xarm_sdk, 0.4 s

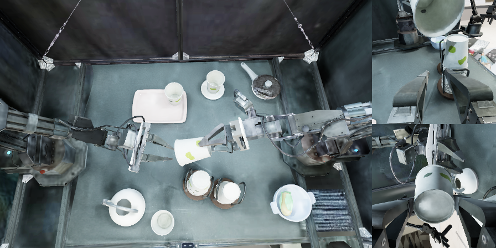R -37 -53 279, -7 93 -35, -5 -35 -93, 49. L -32 47 176, -24 -96 -12, -97 25 -1, 25. Camera -175 9 838, 34 -2 -94, -4 -100 1
right.set_servo_cartesian([-36.5, -52.6, 279.3, -110.6, 4.1, 2.8])
right.set_gripper_position(687)
left.set_servo_cartesian([-31.5, 46.6, 175.6, -177.2, -83.3, -107.1])
left.set_gripper_position(344)

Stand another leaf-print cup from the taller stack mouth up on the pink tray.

right.set_servo_cartesian([-9.4, -54.6, 275.4, -87.2, 1.5, 0.9])
right.set_gripper_position(608)
left.set_servo_cartesian([14.8, 65.1, 270.9, -8.3, -83.7, -268.1])
left.set_gripper_position(356)
